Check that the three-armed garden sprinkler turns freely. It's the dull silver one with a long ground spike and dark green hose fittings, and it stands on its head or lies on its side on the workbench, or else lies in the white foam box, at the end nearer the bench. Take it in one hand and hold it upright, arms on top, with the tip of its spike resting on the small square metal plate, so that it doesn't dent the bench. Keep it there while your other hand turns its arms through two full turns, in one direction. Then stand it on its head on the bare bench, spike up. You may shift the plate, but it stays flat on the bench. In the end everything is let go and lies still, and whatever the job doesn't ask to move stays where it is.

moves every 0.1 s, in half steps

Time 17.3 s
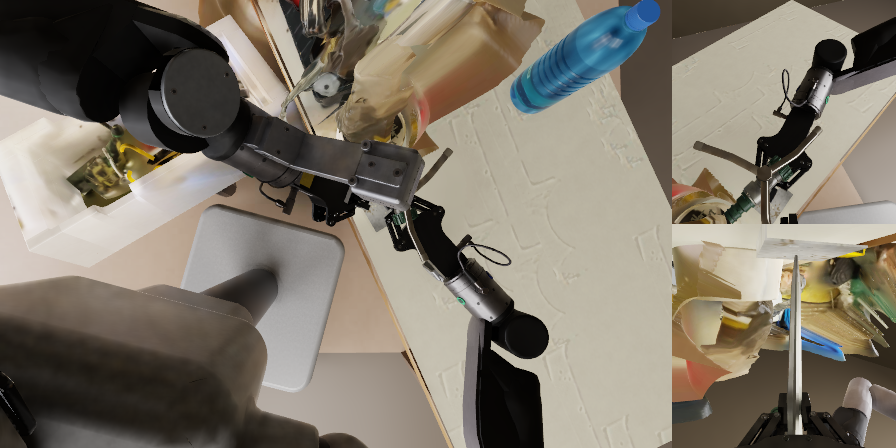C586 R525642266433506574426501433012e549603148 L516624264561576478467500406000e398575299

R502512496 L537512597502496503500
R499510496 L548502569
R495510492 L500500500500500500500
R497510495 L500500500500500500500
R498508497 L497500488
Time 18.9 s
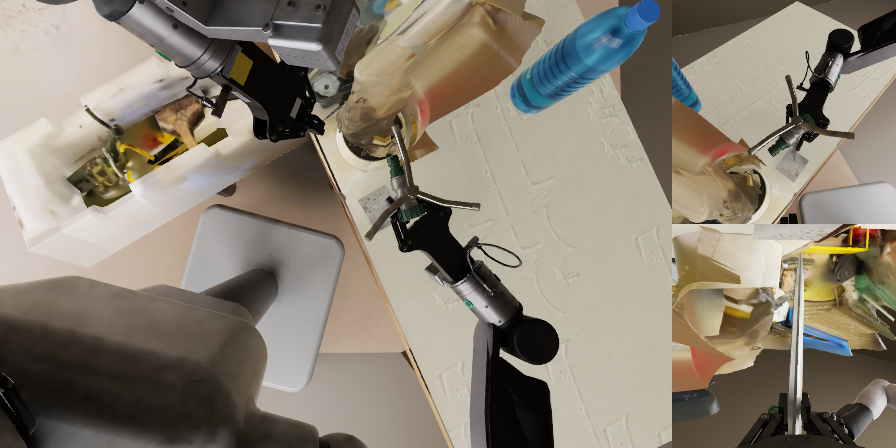C586 R526638266435506575424493435011e550598146 L498608282559577476465498406000e379562295

R513486501481506536490 L441472545
R518490502475508542490 L458480535
R520494501476510544490 L479490519
R520496501477510546490 L494496509
R520498501477508549490e510490505
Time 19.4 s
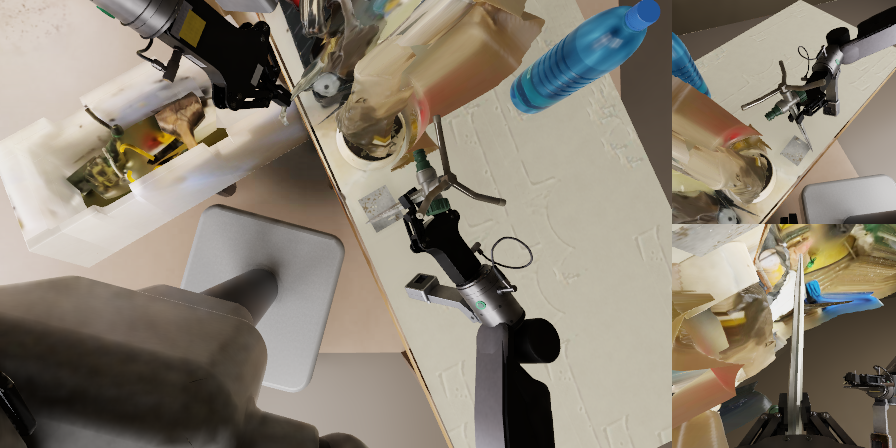C586 R531636266440498580432449448011e551597147 L491605288560577477465499406000e371560292

R520498501478508547490e512488507
R519500500477508546490
R519500500478508547490 Le498486497
R520500501478508547490 Le499486496
R520500501478508547490 L498498504
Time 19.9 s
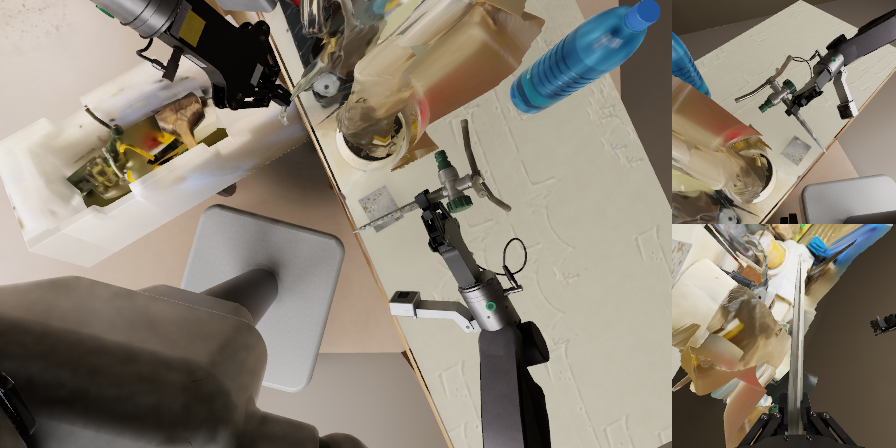C586 R537637266450491586460414467011e552595147 L491605288560577477466499406000e371559292

R521500503478510547490
R522502500478510547490
R522502500478508547490
R522502500478508547490
R522502500480508549490
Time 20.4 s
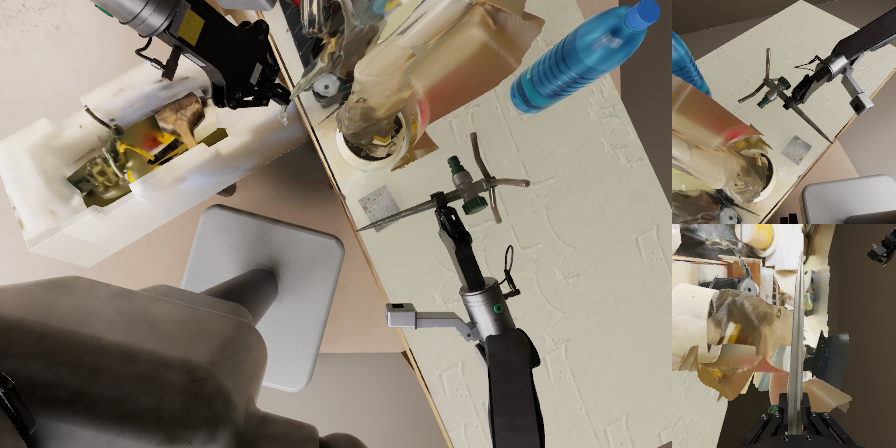C586 R543638266462490592501401489011e552594147 L491605288560577477466499406000e371559292

R522502500481508548490
R523504499481506548490
R522504497481506548490
R522508497481506548490e497494495
R521506496482506550490e497494495
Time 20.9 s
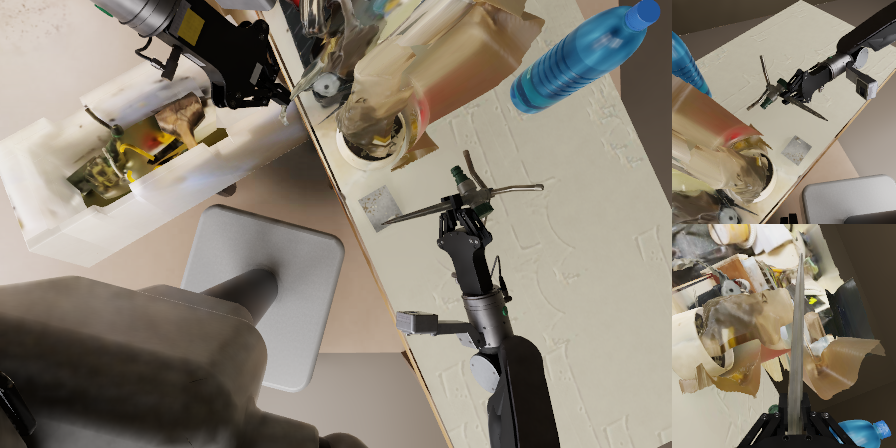C586 R549641265472492596546411506011e554591147 L491605288560577477466499406000e371558292

R527504494485506550490
R524508494482504550490 Le501488497
R523512492482502550490 Le501488497
R521510489485500550490e519482518
R523514487488498551490e521488522
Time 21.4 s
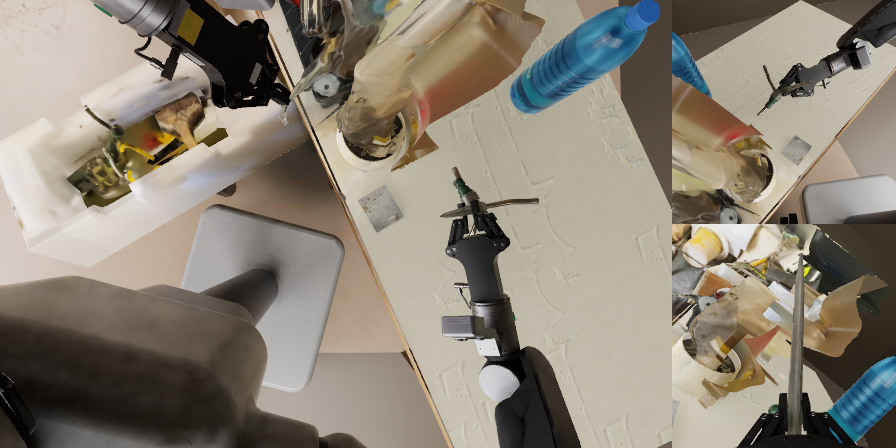C586 R556643263479494598582445515011e559585151 L491605288560577477466499406000e371557291

R527512487491500551490
R527516487488498551490
R522520483489494553490e501512504
R522516483493494545490e475536473
R527504487499498546490e484530482
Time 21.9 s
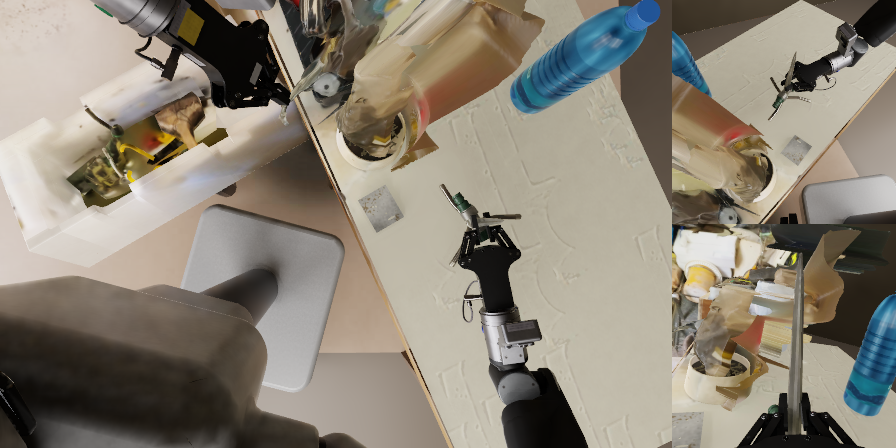C586 R562647259479495598597484520011e562584156 L491605288560577477466499406000e371557291

R525498491501500538490e491520494
R517498494501498528490
R509496499500500512490
R501496504e492506491
R498496504e490508488
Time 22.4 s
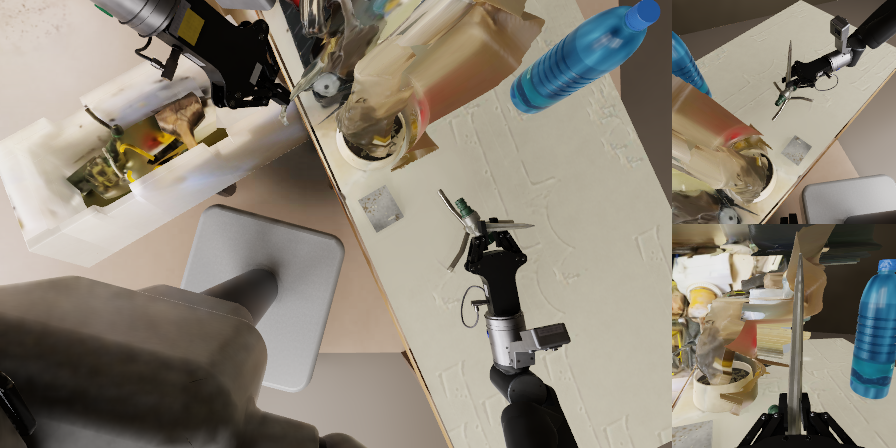C586 R565648257480493598598500520011e562586155 L491605288560577477466499406000e371557291

R502492503
R502492506
R502492506
R501494504
hold
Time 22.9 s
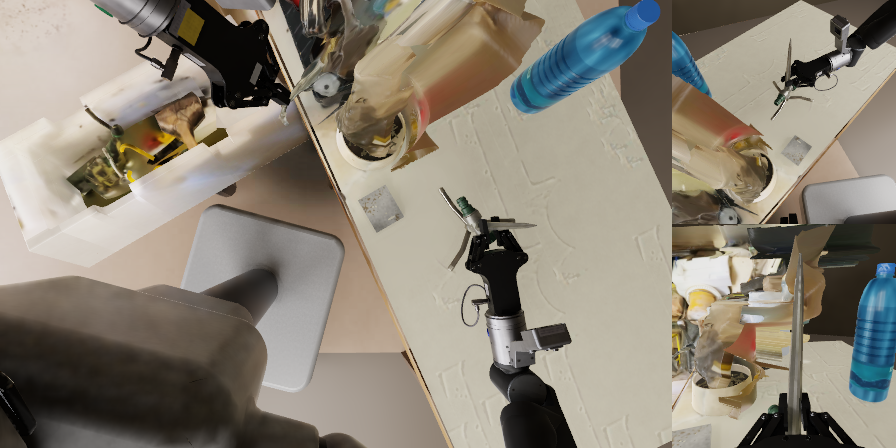C586 R565647258480492598598500520011e561587154 L491605288560577477466499406000e371557291

hold
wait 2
R500518500497500499490
R499536498493498500490
R500532500493498500490e475534480
R501518502e464542471
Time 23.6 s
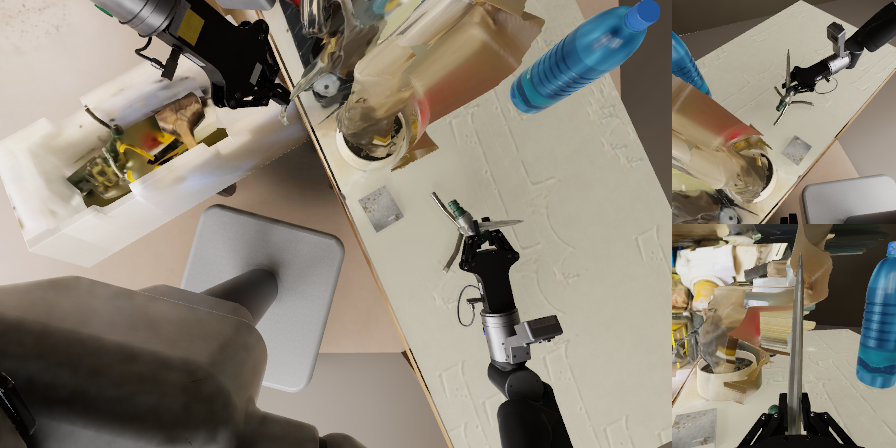C586 R564653258478496598598502522011e559591153 L491605288560577477466499406000e371557291

R510506501504504499490
R506506501
R502510499e472530483
R500510500e464534478
R507504500
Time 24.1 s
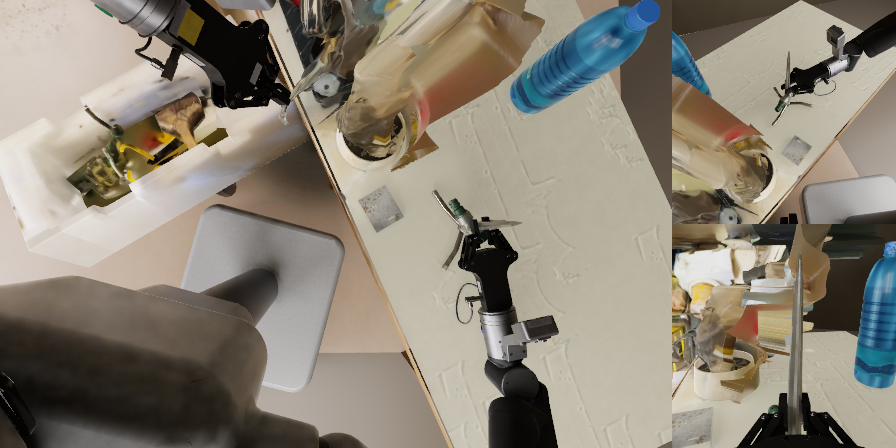C586 R564654258479494598598501521011e553598149 L491605288560577477466499406000e371557291

R506504498
R503504498
R503504498
R502504496
R501504497
R501504497
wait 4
R499502498498500501540
R500502500498500501540
R499498503502500499531
